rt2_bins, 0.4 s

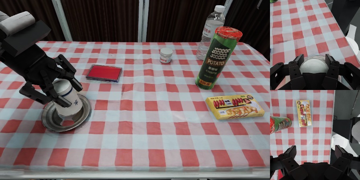R 321 -253 303, -5 -2 -100, -100 -2 5, 85. L 354 136 88, -18 -63 -76, -96 27 0, 50. Camera 90 -23 377, 69 -2 -72, -2 -100 2

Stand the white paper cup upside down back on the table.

0 128 128 128 128 128 128 0 128 128 128 128 128 128 106
